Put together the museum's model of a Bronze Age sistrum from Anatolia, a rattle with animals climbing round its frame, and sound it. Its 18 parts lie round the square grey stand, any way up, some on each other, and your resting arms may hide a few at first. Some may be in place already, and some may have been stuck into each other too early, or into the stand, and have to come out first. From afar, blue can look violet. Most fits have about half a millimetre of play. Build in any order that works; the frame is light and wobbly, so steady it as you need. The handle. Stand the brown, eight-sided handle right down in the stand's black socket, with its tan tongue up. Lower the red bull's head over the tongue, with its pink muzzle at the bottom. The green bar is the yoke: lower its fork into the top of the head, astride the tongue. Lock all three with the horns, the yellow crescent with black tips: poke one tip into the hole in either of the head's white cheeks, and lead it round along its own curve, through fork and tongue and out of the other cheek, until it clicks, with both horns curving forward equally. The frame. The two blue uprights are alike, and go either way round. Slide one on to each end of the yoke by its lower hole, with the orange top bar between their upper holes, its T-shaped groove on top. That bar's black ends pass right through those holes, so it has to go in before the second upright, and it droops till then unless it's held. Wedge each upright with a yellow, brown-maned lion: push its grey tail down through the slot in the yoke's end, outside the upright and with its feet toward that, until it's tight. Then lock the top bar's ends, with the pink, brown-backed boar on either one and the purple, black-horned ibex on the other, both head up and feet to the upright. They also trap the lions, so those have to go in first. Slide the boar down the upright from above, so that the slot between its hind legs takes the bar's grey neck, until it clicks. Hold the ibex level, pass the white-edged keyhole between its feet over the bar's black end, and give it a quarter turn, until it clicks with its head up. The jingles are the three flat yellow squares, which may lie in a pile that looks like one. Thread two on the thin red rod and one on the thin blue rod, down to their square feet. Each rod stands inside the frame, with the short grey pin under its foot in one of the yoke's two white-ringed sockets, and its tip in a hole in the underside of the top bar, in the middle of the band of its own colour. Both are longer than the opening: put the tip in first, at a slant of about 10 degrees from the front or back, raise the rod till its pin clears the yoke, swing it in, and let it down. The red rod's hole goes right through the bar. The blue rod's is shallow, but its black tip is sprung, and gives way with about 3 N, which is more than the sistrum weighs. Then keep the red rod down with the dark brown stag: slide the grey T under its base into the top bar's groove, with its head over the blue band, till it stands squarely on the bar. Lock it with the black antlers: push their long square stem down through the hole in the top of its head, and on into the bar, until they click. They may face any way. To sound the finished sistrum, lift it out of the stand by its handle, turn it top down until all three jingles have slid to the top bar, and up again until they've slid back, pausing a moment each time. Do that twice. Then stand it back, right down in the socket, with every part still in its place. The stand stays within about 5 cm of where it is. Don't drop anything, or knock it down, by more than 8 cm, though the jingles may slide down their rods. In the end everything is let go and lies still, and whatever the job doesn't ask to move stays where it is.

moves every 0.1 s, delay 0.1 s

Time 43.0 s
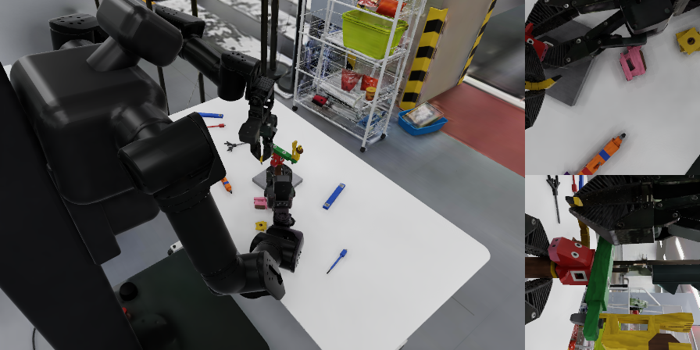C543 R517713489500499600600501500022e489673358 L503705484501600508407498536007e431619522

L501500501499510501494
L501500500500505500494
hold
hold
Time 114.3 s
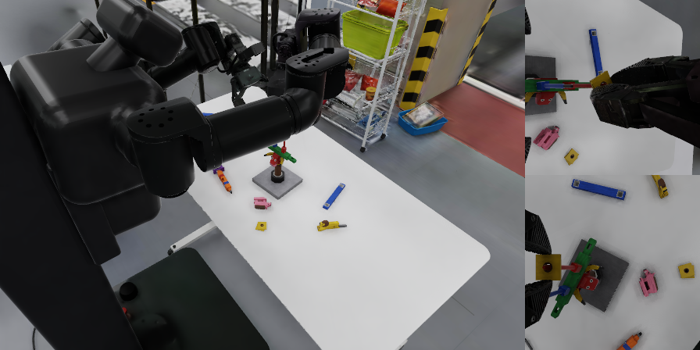C543 R520672484502600502405501531027e522602414 L508677496549571449428500431094e401656512

hold
hold
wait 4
R500500500500501500514
R500500500500501499512
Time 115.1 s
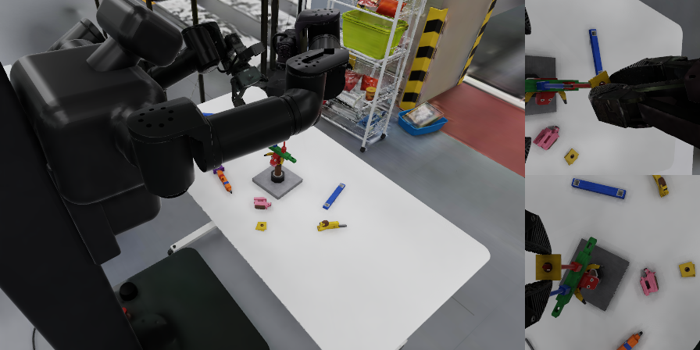C543 R520672484501600502405501531027e522602414 L508677496549571449428500431094e401656512

R501500499500500499510
hold
hold
hold
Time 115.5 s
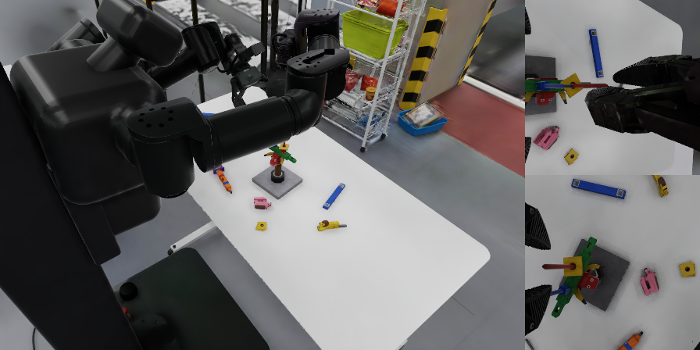C543 R520672484502600502405501531038e522602414 L508677496549571449428500431094e401656512

hold
R500494500
R500487500
R499482497501499500500
R498481493
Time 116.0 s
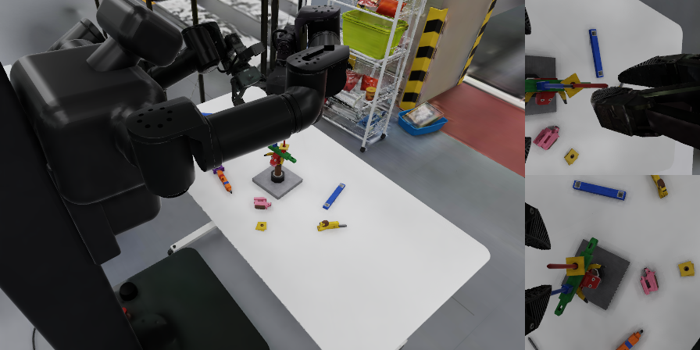C543 R520669484502600502405501531038e523601412 L508677496549571449428500431094e401656512

R496499483502498499508
R493518475503496499508
R486535466504493501506
R483542463505493500500
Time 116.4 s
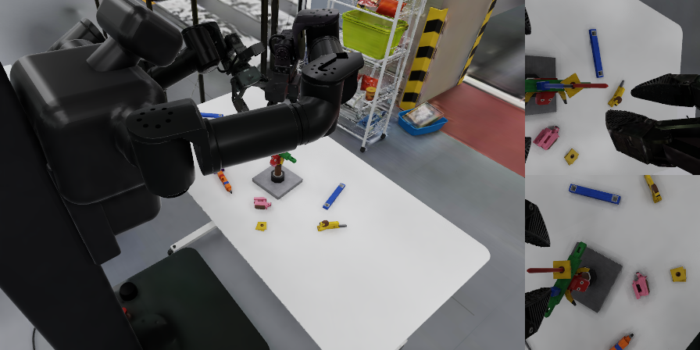C543 R519671476503600506404501528044e529603402 L508677496549571449428500431094e401656512

R482545459505493500500
R481545459506492501500
R482545459506493501500
R482544459505493500500
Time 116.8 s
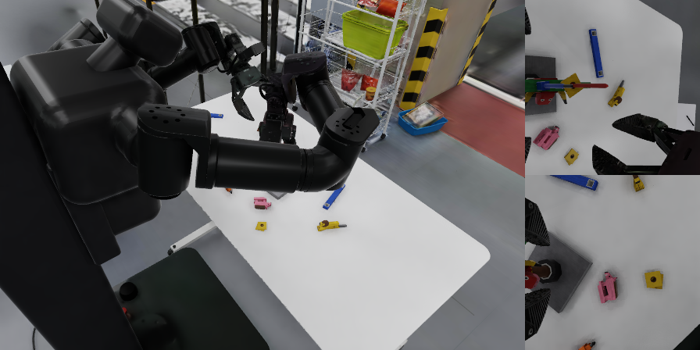C543 R513690459503599514402501518045e534618381 L508677496549571449428500431094e401656512

R482544459505493500500
R483545459505493500500
R484541462505494501500
R485536465504494501500
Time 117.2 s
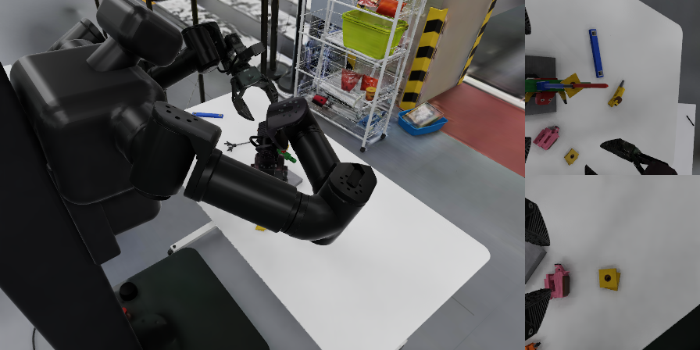C543 R507709443503597522400501508045e531632362 L508677496549571449428500431094e401656512

R490524475503496500500
R492515484
R496506495
R498502498
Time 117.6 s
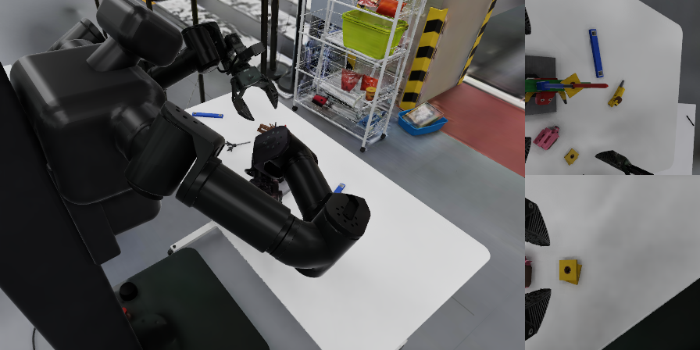C543 R504718434502597525400501504045e527636350 L508677496549571449428500431094e401656512

hold
hold
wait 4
R499507502
R499513504
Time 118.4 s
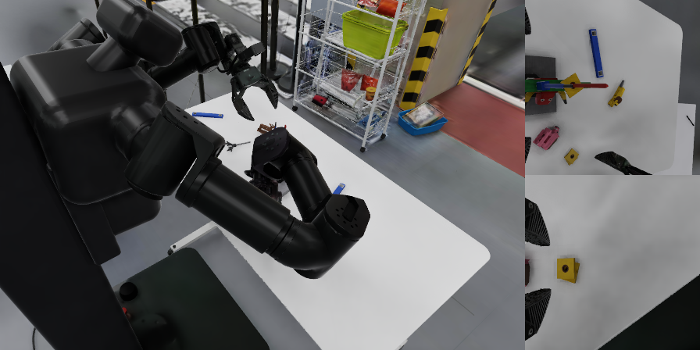C543 R504719434502597526400501504045e527637349 L508677496549571449428500431094e401656512

R498522505
R498527506
R498523504
R498516502
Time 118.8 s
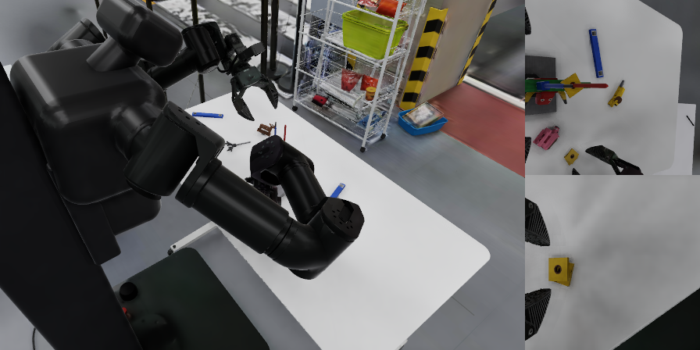C543 R504727437502596526400501504045e525640351 L508677496549571449428500431094e401656512

R499512501
R498510501
R499506500
R499503499
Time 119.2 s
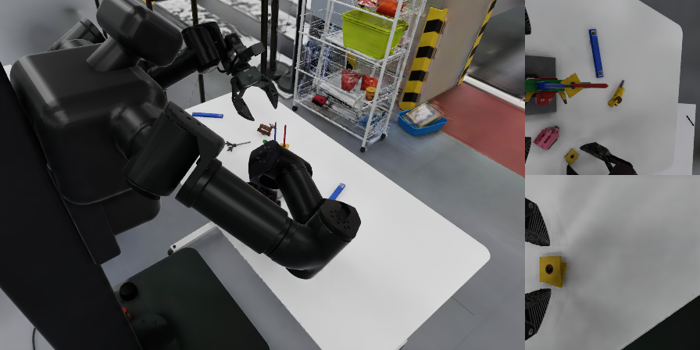C543 R504731438502597526400501504045e525642353 L508677496549571449428500431094e401656512

R499502499500499500460
R499502499500499500460
R499501499499500500464
R499501499499500500473
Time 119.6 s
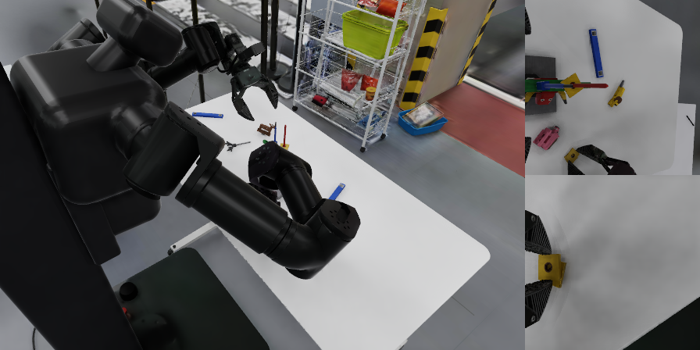C543 R504731438502597526400501504027e525642353 L508677496549571449428500431094e401656512

R500501500500499500473
R500500499500499500473
hold
hold
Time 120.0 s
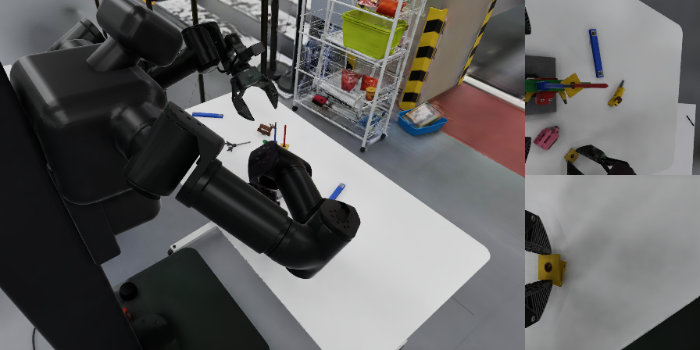C543 R503731438501596526400501503027e525642353 L508677496549571449428500431094e401656512

hold
hold
R500494498
R500488497
R502471503
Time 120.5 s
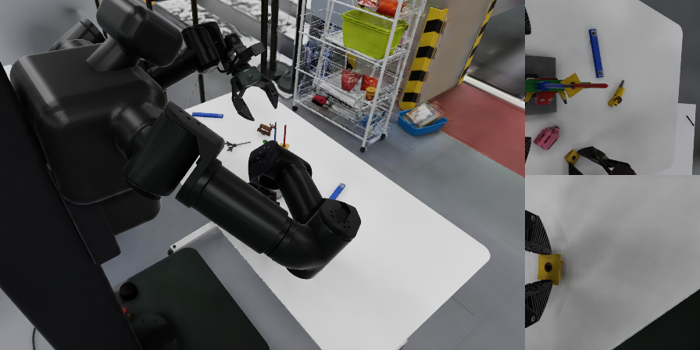C543 R503730436501597525400500503027e525641353 L508677496549571449428500431094e401656512

R504457508501501500490
R509446520502503499490
R511441527502504499490
R512440532503504499490
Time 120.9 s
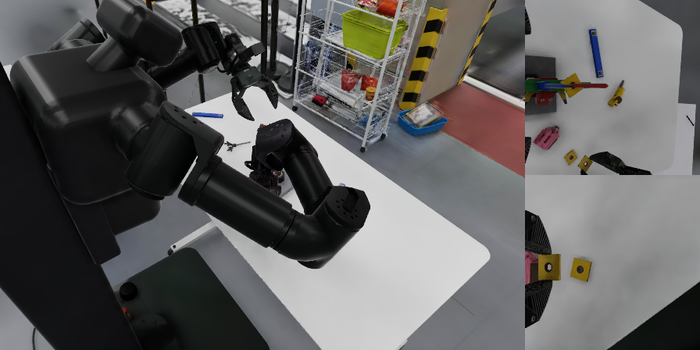C543 R504713439501597524400500505027e529635356 L508677496549571449428500431094e401656512

R513441531502504499490
R513437535502505500490
R515433538502505499490
R517437542501506499490
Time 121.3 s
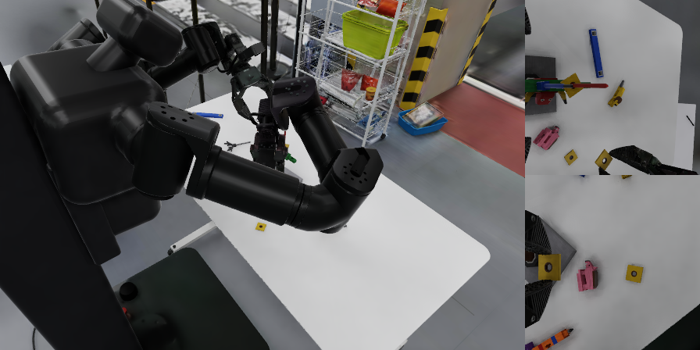C543 R508688451503597525401500511027e534623367 L508677496549571449428500431094e401656512

R516444543501506499490
R518456548501507499490
R520465553501508500490
R518481550501508500490e490490544
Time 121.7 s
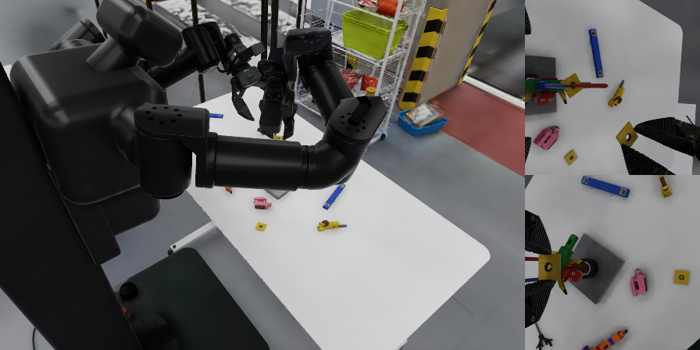C543 R515668469505597526402500520027e535610383 L508677496549571449428500431094e401656512

R517491545501507499490e487497539
R508503528501504500490
R503508514
R501506505
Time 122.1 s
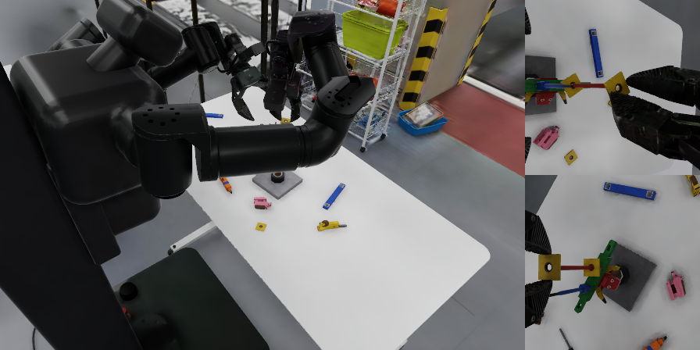C543 R521666483508596525404501527027e532608396 L508677496549571449428500431094e401656512

R499501503
R499498503
R498498502
R498498502
R499498502
R499498502
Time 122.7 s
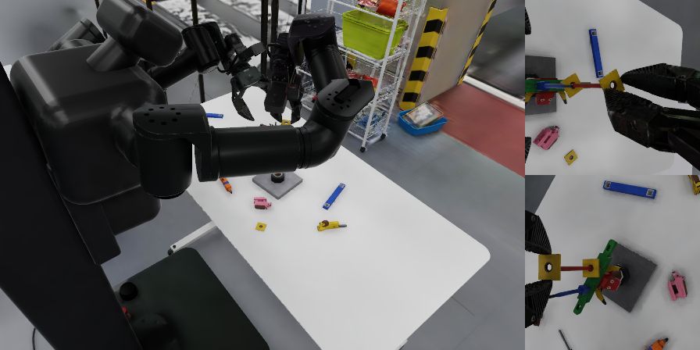C543 R521667484508596526404501527027e532609397 L508677496549571449428500431094e401656512

hold
hold
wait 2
R500502500
R499504500501501499490
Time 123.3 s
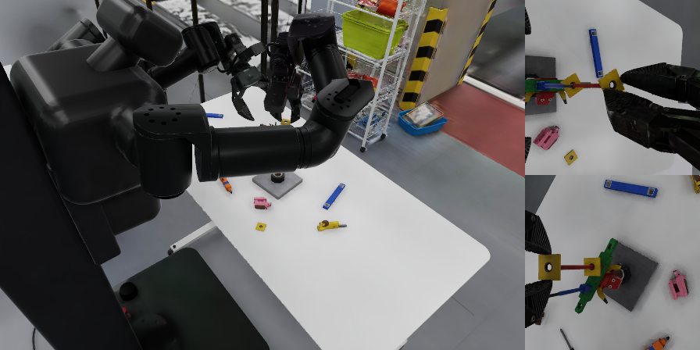C543 R521667484508596526404501527027e532609397 L508677496549571449428500431094e401656512

R499503499
R500503498
R502504499
R501504499
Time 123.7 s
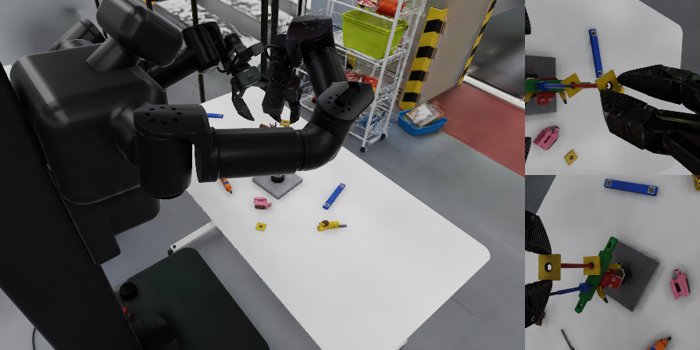C543 R520668484509596527404501528027e532611396 L508677496549571449428500431094e401656512

R500503499
R501503500
R501504500
R501505499
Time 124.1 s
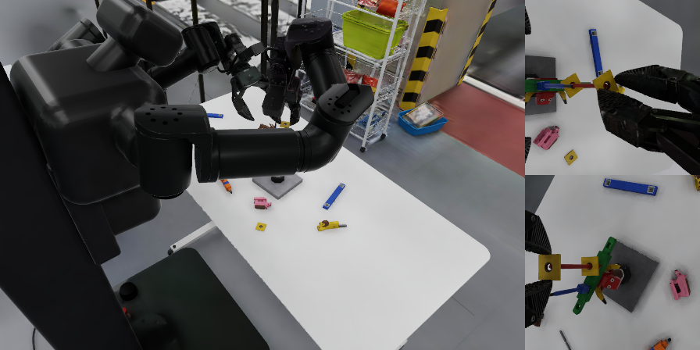C543 R520670484509596527404501528027e532611396 L508677496549571449428500431094e401656512

R500503499
R500503499
R500504500
R500505499
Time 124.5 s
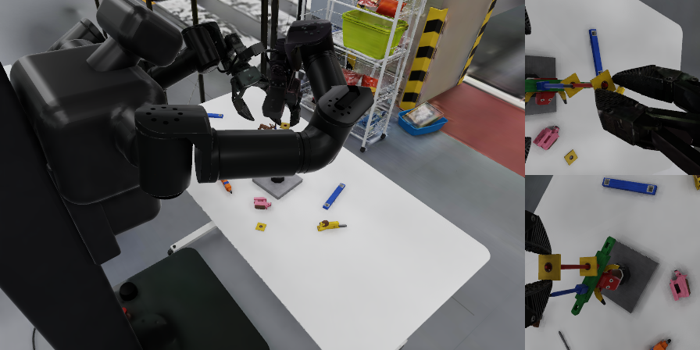C543 R520671484509596527404501528027e532612396 L508677496549571449428500431094e401656512

R500503499
hold
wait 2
R501501500500500500514 L496500503498500497500
R500500500500500500512 L492501507495499495500
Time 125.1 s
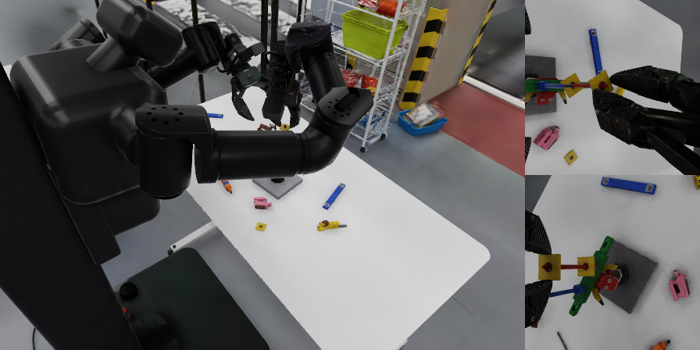C543 R520672484509596527404501528027e532613396 L508676496549570448427500431094e400657511

R500500500500500500510 L481504517489497490500
L473505524484496484500
L467509530482494484500
L467509530481494484500
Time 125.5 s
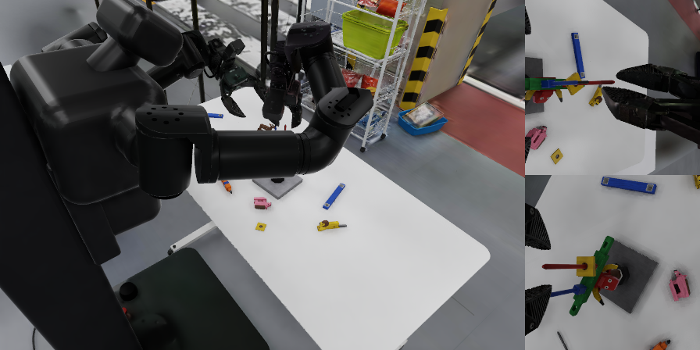C543 R520672484509596527404501528037e532613396 L500676502561551439428502430094e389663504

R500494498 L475508523486496489500
R499487496 L484508516491497494500
R497483490498500500500 L494502507496498496500
R495484485497500501500 L498503503e493497502
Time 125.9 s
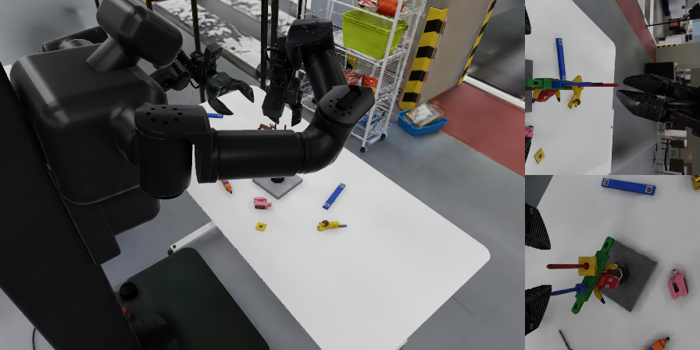C543 R519668482508596526404500528038e532611394 L492678510570530435432500427094e382667497

R493508478494500501508 Le494496505
R491531472491500502508 L498503499
R486549464487500504506 L499502498
R486554461486500504500 L499502499
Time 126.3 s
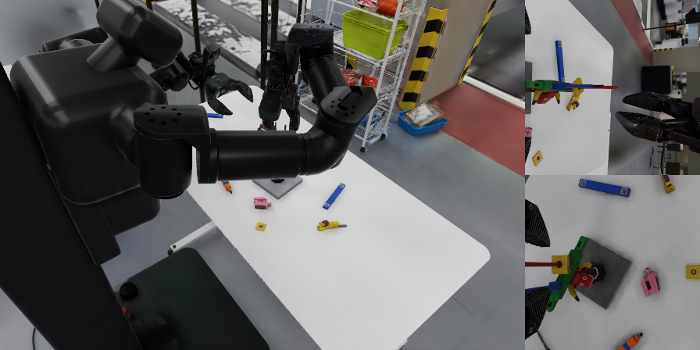C543 R516674473505598517404500528044e533612392 L492678510571529436433501426094e380667497

R484556459485500504500
R484555459485500504500
R484555459485500505500
R485556459485501505500 Le497496505
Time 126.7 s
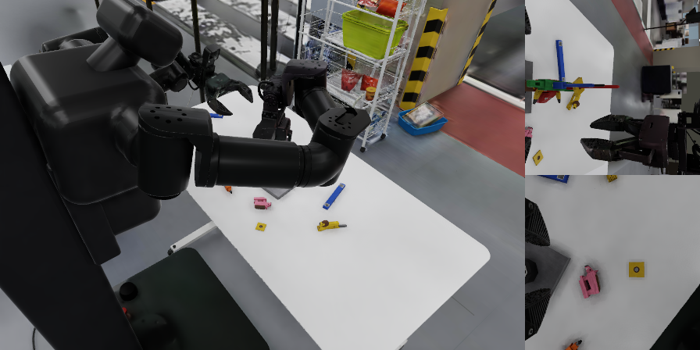C543 R509698455498600494404500529045e532622390 L492678510571529436433500426094e380666497

R486552462487501504500 Le497496505
R486547465488500503500
R490533476491500502500e494512504
R493522484494500502500
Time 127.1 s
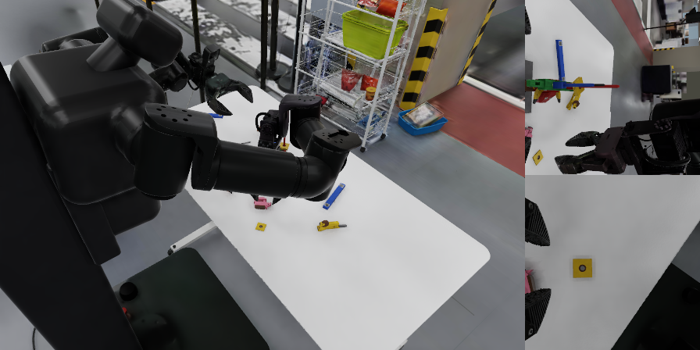C543 R504715443494598479404500530045e529629389 L492678510571529435432500426094e379666498

R498510493
R499504497
hold
hold
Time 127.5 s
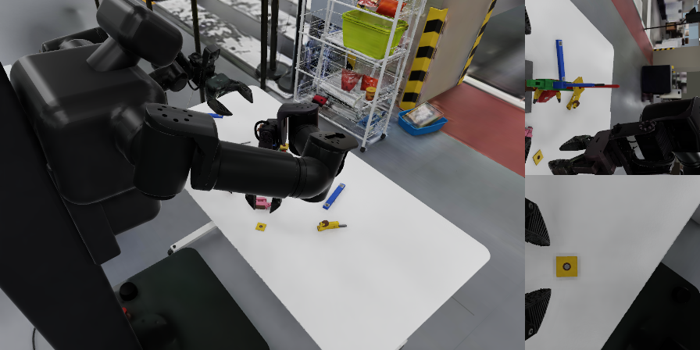C543 R503719440493597476405500530045e528631390 L492678510571529435432500426094e379666498

hold
R499507498
R499514496
R498522494500499500500
R498525494
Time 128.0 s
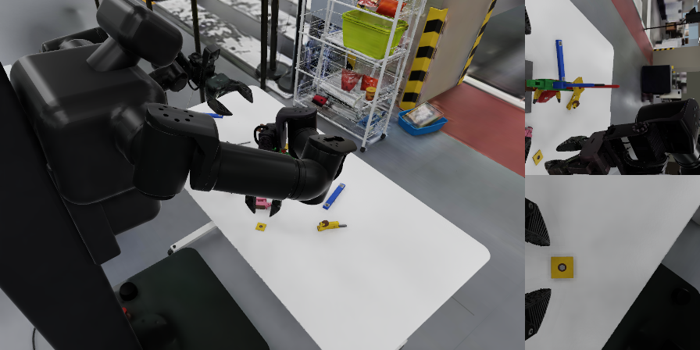C543 R503723439493597475404501529045e528633390 L492678510571529435432500426094e379666498

R497520495
R498514497
R499510499
R499508499
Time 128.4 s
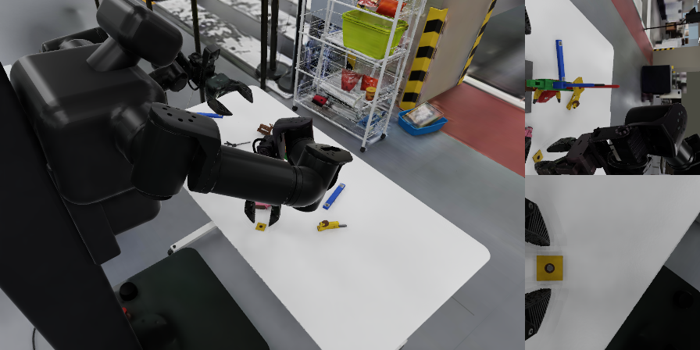C543 R503731437493597475404501528045e526637389 L492678510571529435433500426094e379666498

R499504500
hold
R500499501500500500460
R500499501500500500460
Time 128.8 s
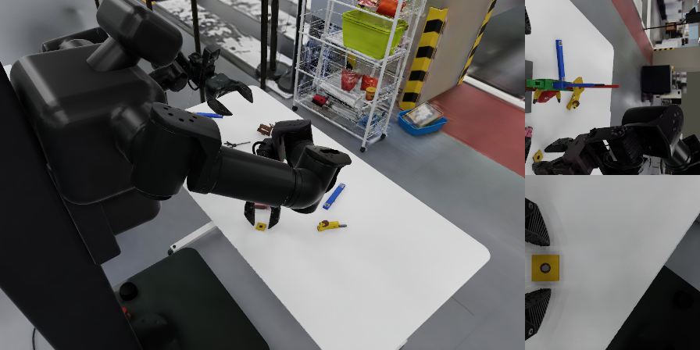C543 R502733437493597475404500529040e525638389 L492678510571529435433500426094e379666498

R500500501500500500464
R500500499500500500473
R500500499500500500473
R500500499500500500473
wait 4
R500493502
R501485503
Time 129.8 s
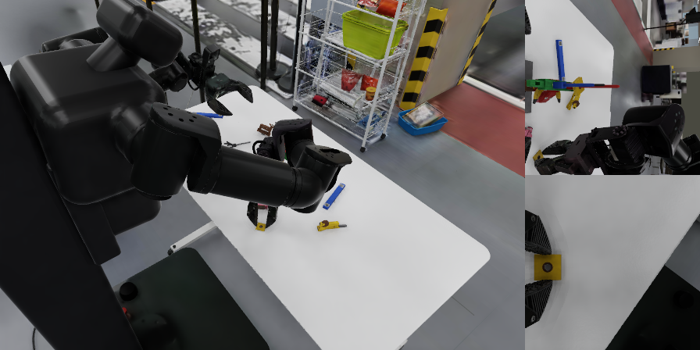C543 R502732437493597475404500528027e526637389 L492678510571529435433500426094e379666498

R501467506500503500490
R500454506500506500490
R497443513501515499490
R494438518501523499490
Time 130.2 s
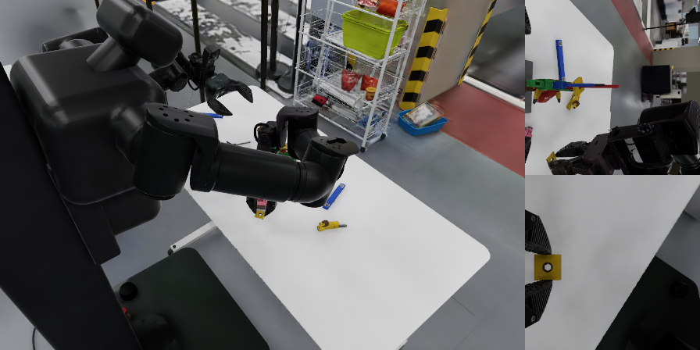C543 R502717439490597476407500537027e529631387 L492678510571529435433500426094e379666498

R493434522501525499490
R493433525501526499490
R496431533501531500490e509460497
R500429540502536500490e507456502
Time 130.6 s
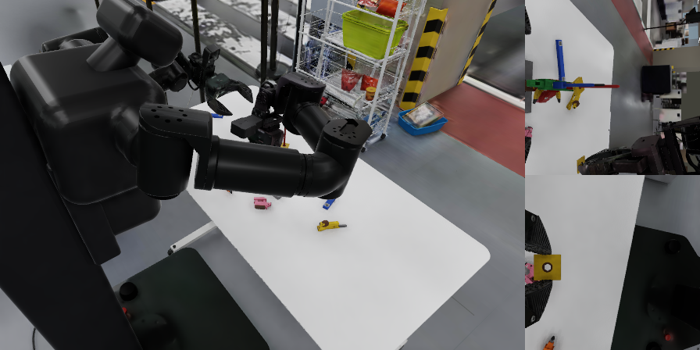C543 R498691449482596481429500571027e534619383 L492678510571529435433500426094e379666498

R510442546502537498490
R514455551501537499490
R521471557501536500490
R526480561501536499490
